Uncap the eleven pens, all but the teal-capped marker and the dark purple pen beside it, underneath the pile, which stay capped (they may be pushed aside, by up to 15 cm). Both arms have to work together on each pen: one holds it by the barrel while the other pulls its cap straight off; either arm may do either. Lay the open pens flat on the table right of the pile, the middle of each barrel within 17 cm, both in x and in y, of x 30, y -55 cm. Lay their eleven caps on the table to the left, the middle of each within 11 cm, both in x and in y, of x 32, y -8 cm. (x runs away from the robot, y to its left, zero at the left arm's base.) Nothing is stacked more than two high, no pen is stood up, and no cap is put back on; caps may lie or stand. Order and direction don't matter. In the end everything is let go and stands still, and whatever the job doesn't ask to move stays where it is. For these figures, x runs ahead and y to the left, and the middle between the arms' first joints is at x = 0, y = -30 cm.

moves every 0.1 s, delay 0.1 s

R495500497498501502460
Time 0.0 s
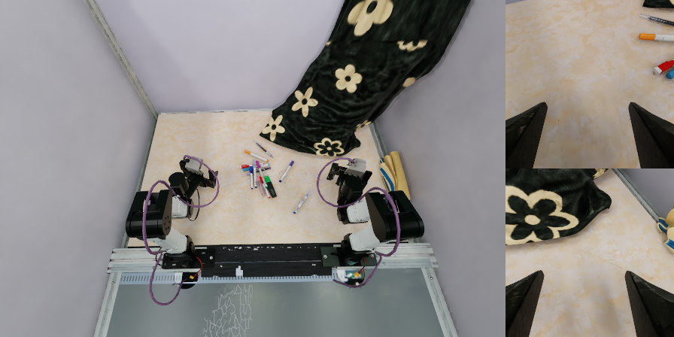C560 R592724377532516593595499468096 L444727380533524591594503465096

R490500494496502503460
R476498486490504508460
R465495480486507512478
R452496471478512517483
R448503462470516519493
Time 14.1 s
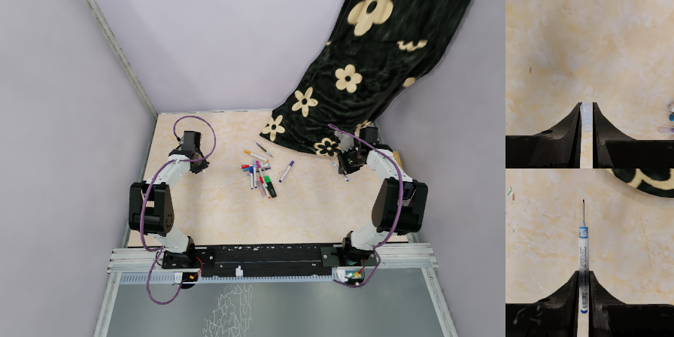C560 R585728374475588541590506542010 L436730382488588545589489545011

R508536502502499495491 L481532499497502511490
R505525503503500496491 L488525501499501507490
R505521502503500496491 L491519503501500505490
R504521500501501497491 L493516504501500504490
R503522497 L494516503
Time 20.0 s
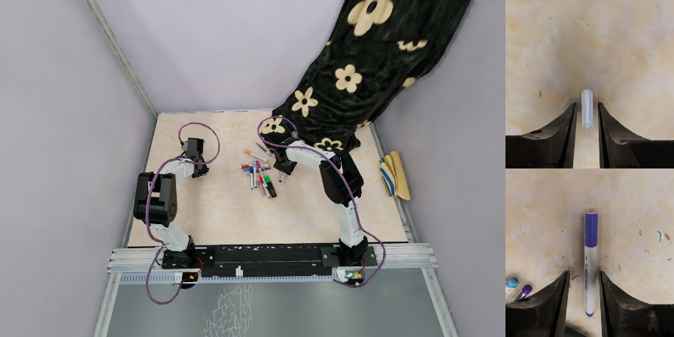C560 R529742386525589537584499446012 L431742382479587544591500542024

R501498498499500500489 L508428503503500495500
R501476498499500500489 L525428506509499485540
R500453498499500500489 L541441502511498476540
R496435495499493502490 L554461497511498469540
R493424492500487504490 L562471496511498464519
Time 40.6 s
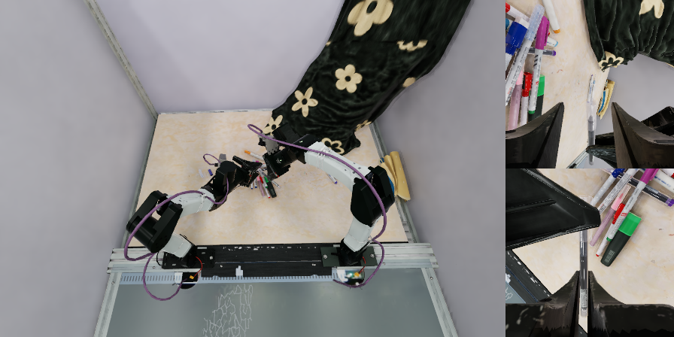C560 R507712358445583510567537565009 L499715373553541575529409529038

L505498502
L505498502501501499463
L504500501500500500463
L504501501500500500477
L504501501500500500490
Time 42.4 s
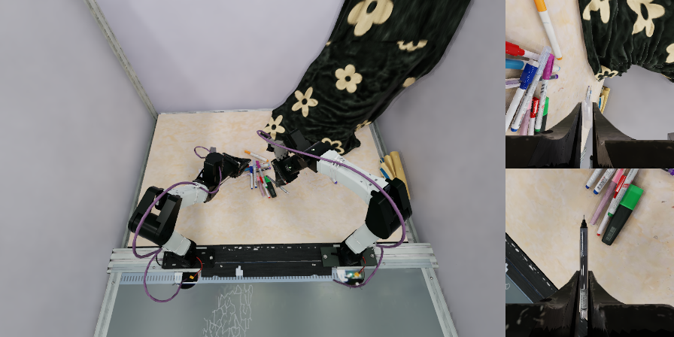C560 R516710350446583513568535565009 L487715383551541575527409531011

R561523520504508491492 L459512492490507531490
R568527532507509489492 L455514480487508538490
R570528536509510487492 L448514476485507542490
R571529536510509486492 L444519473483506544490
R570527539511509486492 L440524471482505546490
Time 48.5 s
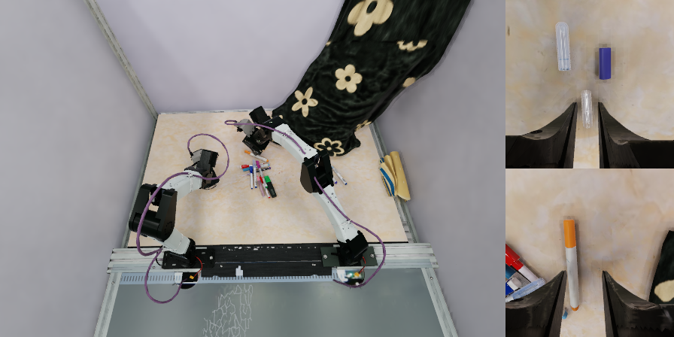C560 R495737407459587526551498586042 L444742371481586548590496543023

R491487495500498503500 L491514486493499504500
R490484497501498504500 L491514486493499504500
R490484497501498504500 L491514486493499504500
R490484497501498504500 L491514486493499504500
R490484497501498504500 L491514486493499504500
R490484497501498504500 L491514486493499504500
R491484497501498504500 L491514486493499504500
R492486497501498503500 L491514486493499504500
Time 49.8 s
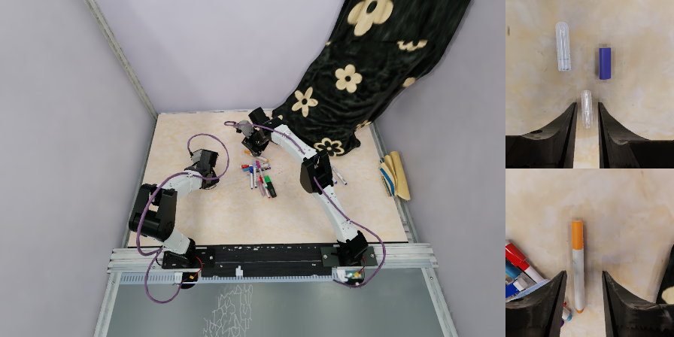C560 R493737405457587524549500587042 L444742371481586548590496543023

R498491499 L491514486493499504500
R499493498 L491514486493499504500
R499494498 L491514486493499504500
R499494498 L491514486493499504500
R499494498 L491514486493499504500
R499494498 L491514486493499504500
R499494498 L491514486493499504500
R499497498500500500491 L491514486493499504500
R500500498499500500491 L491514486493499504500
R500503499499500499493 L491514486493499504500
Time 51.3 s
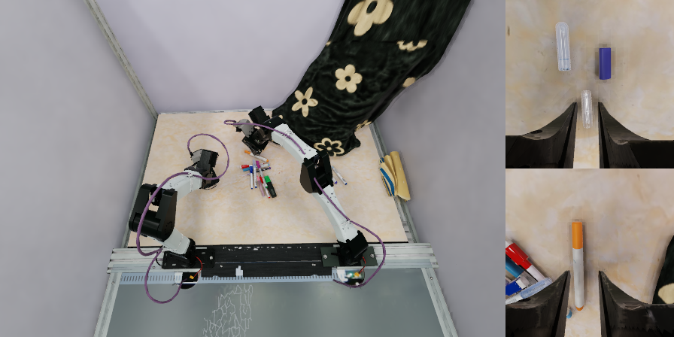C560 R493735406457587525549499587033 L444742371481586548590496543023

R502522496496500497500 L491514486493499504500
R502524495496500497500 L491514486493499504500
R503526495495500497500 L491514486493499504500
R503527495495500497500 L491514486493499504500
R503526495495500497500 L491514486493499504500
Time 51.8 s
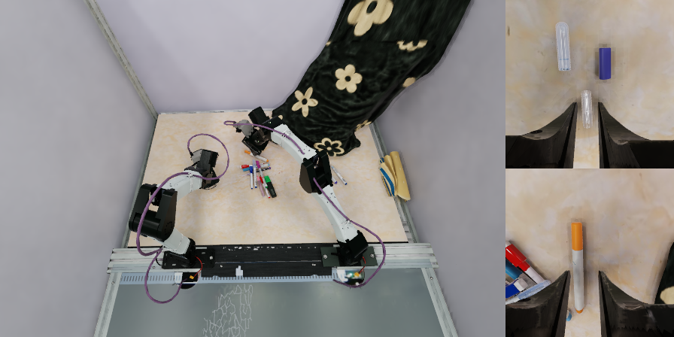C560 R493736406457587524549500587033 L444742371481586548590496543023

R503527495495500497500 L491514486493499504500
R503527494495500497500 L491514486493499504500
R503525495496500497500 L491514486493499504500
R503525495496500497500 L491514486493499504500
R503527494495500497500 L491514486493499504500
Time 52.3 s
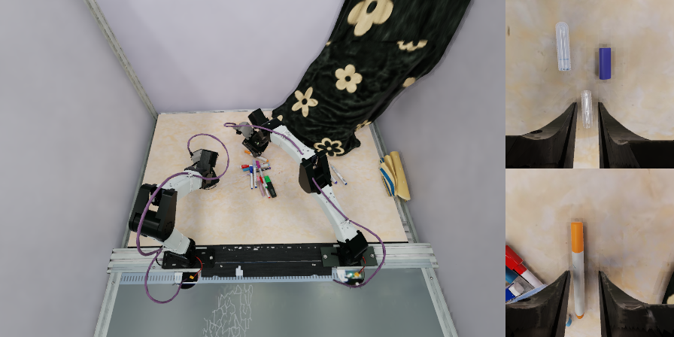C560 R493739405458588523549501587033 L444742371481586548590496543023

R504529494495500496500 L491514486493499504500
R504528494495500496500 L491514486493499504500
R503523494496500497500 L491514486493499504500
R500500500500500500500 L491514486493499504500
L491514486493499504500
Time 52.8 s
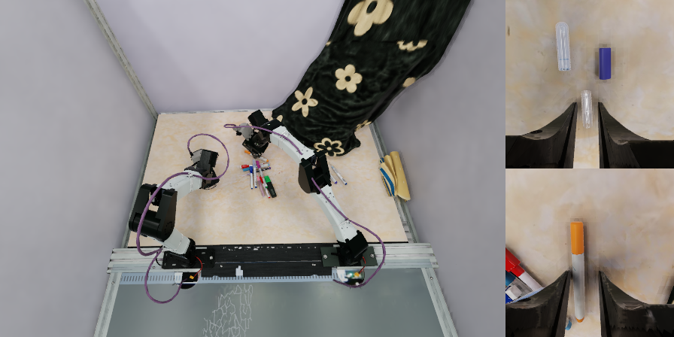C560 R493741405459588522549501587033 L444742371481586548590496543023

R500500500 L491514486493499504500
L491514486493499504500
R500500500500500500467 L495486493496500502500
R500501499500500500467 L500457500500500500500
R501502499500500500480 L508438502501500495500
R501502499500500500489 L516421509506499488500
R503480496500500500489 L530435511508498477540
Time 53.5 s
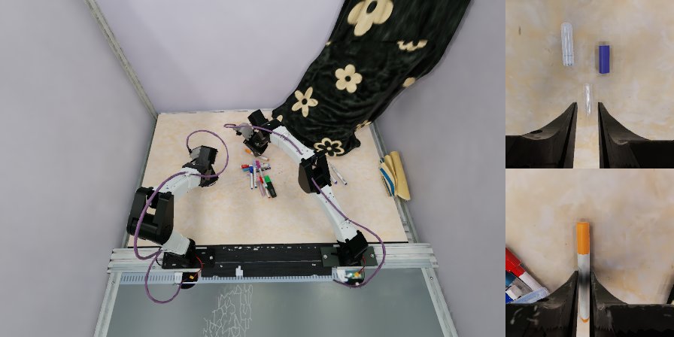C560 R493741405458588522549501587012 L445729373483585550590493542023

R506458491499500499489 L540459505507498469540
R508438481497502501490 L548479503506499464540
R508426473496504504490 L554483507507499460520
R513451447488508505490 L557480512511498458515
R515466427482512508490 L559476516513498456505
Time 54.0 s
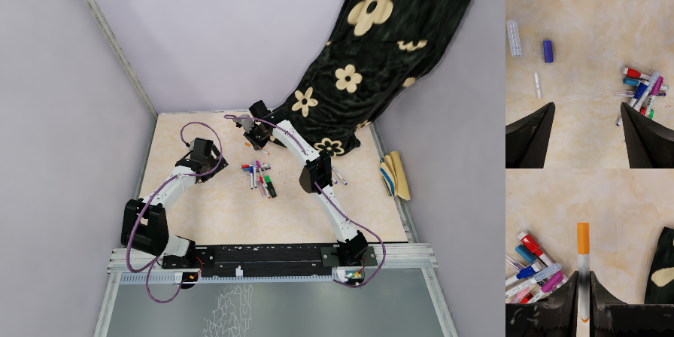C560 R494725402456587523550502587012 L458721375509582557582461543079

R515473415481515512490 L561471518515498455500
R507468422486518517490 L563467520516499454500
R502471435489518518490 L566465517517499455500
R501477443490517517490 L567465514517499456500
R498485460492513513490 L562473502513499465500
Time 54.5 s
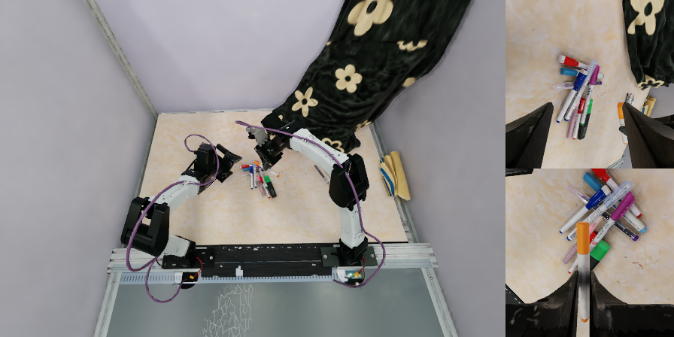C560 R504715370452587510562526574012 L477718380540561568552423538081

R497492472493510510490 L555476492511499473500
R495496487496507507490 L543476487509499482500
R496500493497505504490 L534480486507497488500
R497501496498503503490 L523486489505496493481
R498500497499502502490 L516490491504496495481
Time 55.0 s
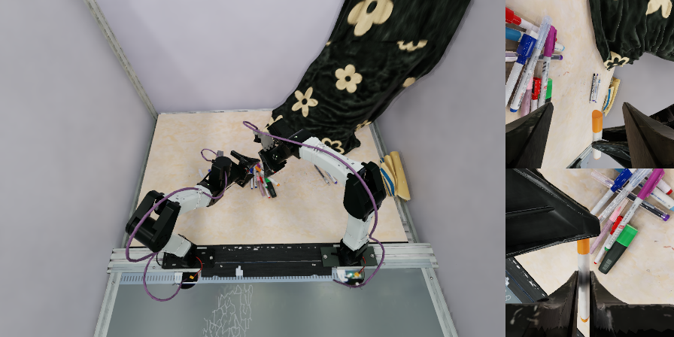C560 R504711362445583509566536567012 L497715374555544571533411530079

R498501496 L507491497503496497486
R499501496 L502490501503496497500
R500501496 L500490504503497497500
R500501496 L500490503503498497500
R500502496 L501490502503499498500
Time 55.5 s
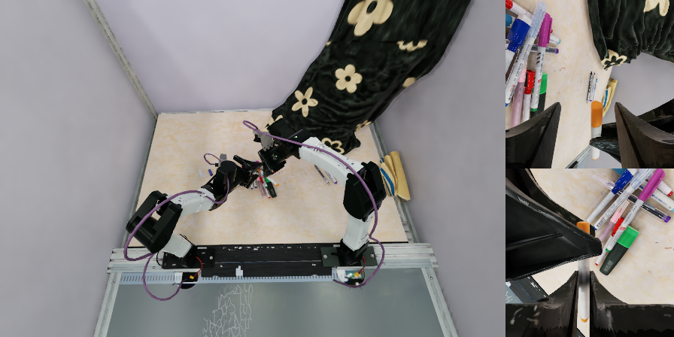C560 R503711362445583510566536566012 L499715372553543573531410530063

R500501496 L501492501
R500501496 L501492501
R500501496 L502492500
R500501496 L502492500
R500501496 L502492500
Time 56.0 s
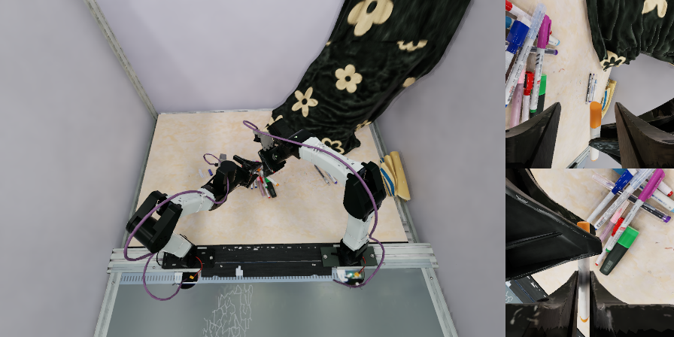C560 R503711362445583510566536566012 L499715372553542574530410530063

R500501496 L502492500
R500499498 L502492500
L502492500
L501493500
L500494501
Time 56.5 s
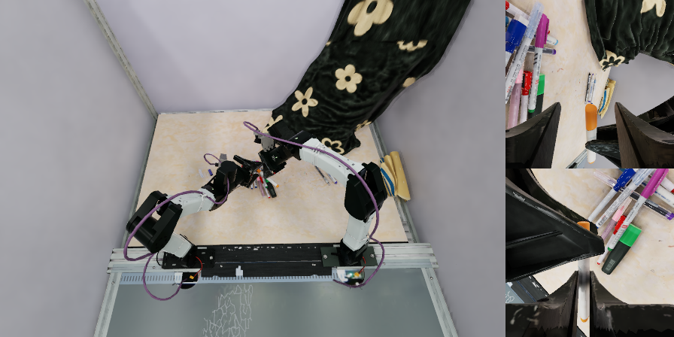C560 R503712361444583509566537565012 L500715372553541574530409529063

L500494501
L500495501
L500495500
L500495500
L500495500
L500495500
L500495500
L500496500
L500497500
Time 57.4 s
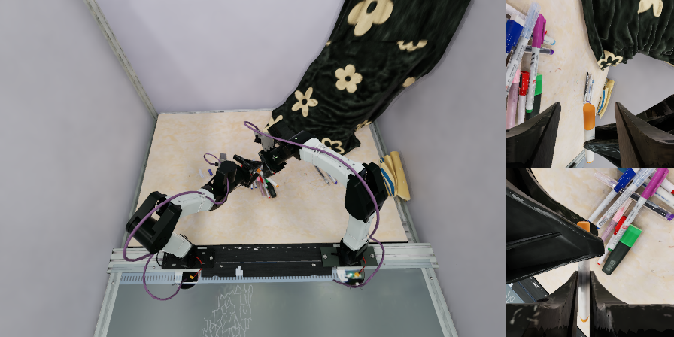C560 R503711361444582510566537565012 L500713372553540575529409528063

hold
hold
hold
L500500500499500500460
R500499500 L500499500499500500460
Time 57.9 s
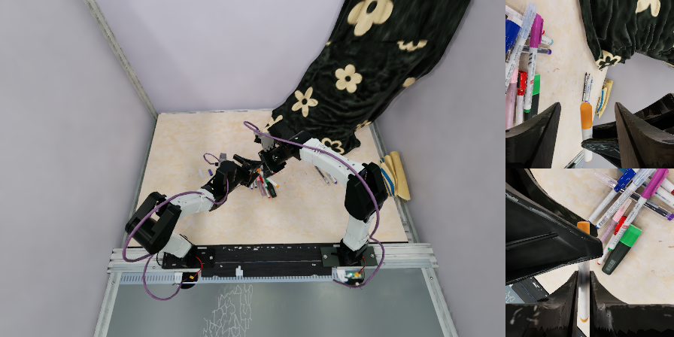C560 R503711361444582510566537565012 L500713372553540575529409528051

L500499500499500500460
L500499500499500500476
R504499496 L495501505499500500480
R507500493 L491499510500501500488
R514500486 L483499518500501500488
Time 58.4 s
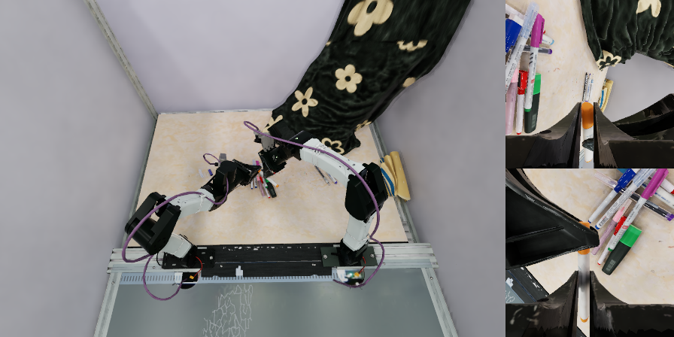C560 R503711361444582510566537565012 L500713372553540574529409529013

R520500481 L476499526500500500488
R526501474 L468499534
R532503467497498496490 L461501542500495502490
R544509466494499492490 L448507543498491509490
R547512476496501492490 L451509531496496514490
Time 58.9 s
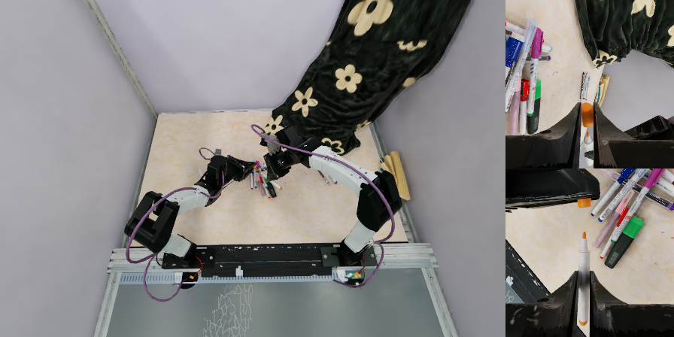C560 R508709355441580513565538566012 L491712378555539574527408529013

R551517504501505490490 L460510500493504524490
R558523522504508487490 L461513480489508531490
R563526536507510485490 L456515466487508538490
R568529541509512483490 L450518462485507541490
R569529543510512482490 L445526460482506545490
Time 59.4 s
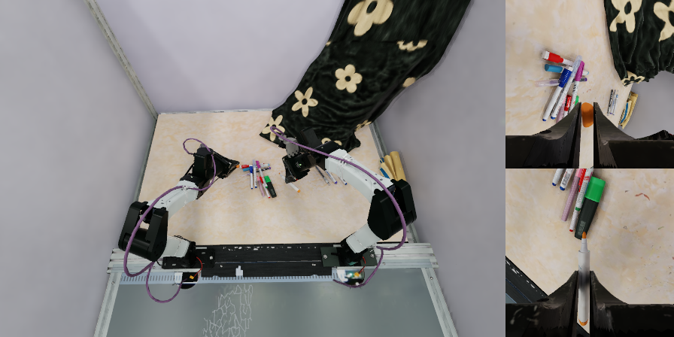C560 R527714358450584520575531558012 L475715378541557571550421535013

R568528545511511482490 L440531458480505546490
R566529546511511482490 L436530456479504547490
R565533546510511481490 L435526455480504547490
R553544537507508483490 L435524457481504547490
R542551529505506486490 L436524458482504546490
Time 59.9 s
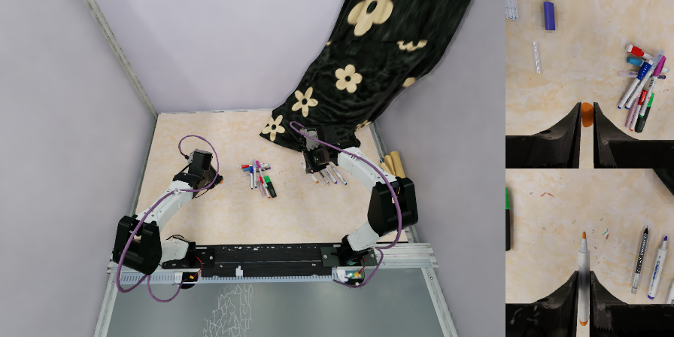C560 R550722374469587538588512546012 L457724363508583555581462544013

R526549518503503490490 L450532468485503536490
R517542514503501492490 L462541475488503527490
R510531513503500494490 L474543481491502518490
R509525512503500495490 L483539487493502512490
R508523509502500495490 L491526497497502507490
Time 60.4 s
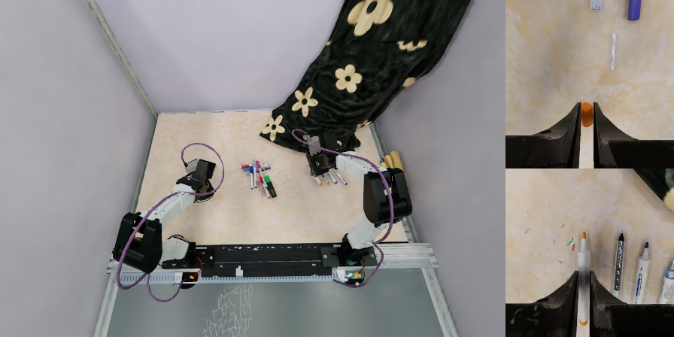C560 R557737378476588542590504543012 L443738352480588543589498545013

R509524506501500495490 L495520502499501505490
R509524504499500495490 L495519501498501504490
R509524503499500495490 L495520498497501504490
R509520503499500496490 L495515497497501504490
R509516502499501496490 L494513495496501504490
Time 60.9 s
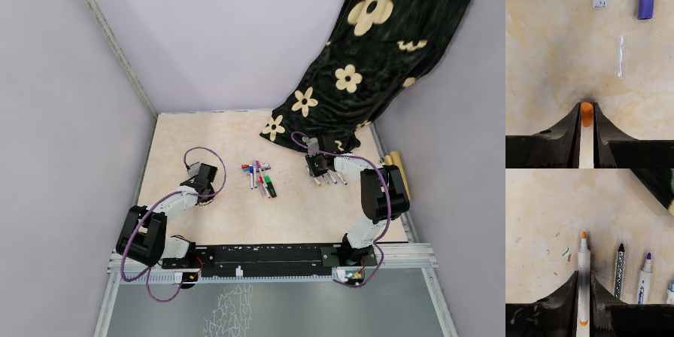C560 R556741379476587543590503544012 L443742355480586546590497544013

R509514501498501495490 L494513492494501504490
R509514499497501495490 L493513490493501504490
R509514499497501495490 L493513489493501505490
R509514499497501495490 L493513488492501504490
R509514499497501495490 L493513488492501504490
R509514499497501495490 L493513488492501504490
R509514499497500495490 L493513488492501504490
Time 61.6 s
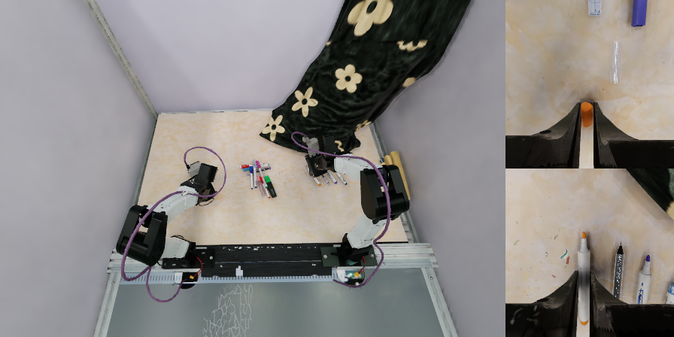C560 R556741380476586544590503544012 L443742356480586548590496544013

R508514498497500496490 L493513488492501504490
R507513497496500496490 L493513489493500504490
R507513495496501496490 L493513488493500504490
R507513494495501497490 L493513488493500504490
R507513494495501497490 L493513488492500504490
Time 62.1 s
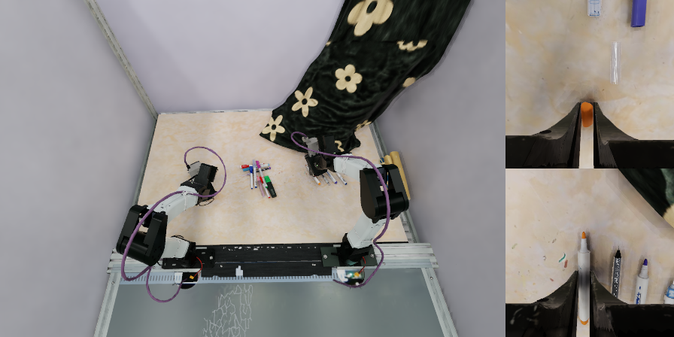C560 R556741381476586545590502544012 L443742356480585548590496544013

R507513494495501497490 L493513488492500504490
R507513494495501497490 L493513488492500504490
R504506496497500498514 L493513488492500504514
R500499499500500500514 L493513488492500504514
R500500499499500500513 L493513488492500504513
L492513485491500504500
R501479499 L492513485491500504500
R501459499 L492513485491500504500
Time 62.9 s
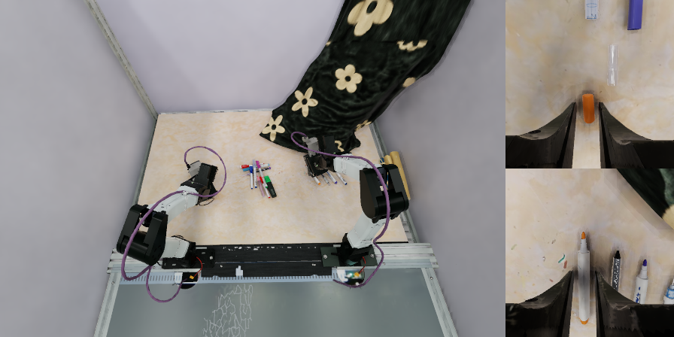C560 R557741381476586545590502544025 L443741357480585549590496544025

R491442495 L492513485491500504500
R480427495502502500500 L492513485491500504500
R458444484503504500525 L492513485491500504500
R439469470500506500525 L492513485491500504500
R429493461497509500518 L492513485491500504500
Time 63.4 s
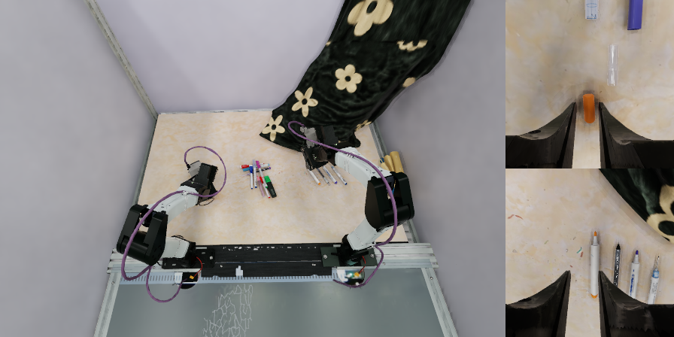C560 R549724380476585547590501545040 L443741357480585549590496544025

R430503462497512500500 L492513485491500504500
R436506468498515500500 L492513485491500504500
R440510473499516500500 L492513485491500504500
R449519481500516500500 L492513485491500504500
R457520489502515501500 L492513485491500504500
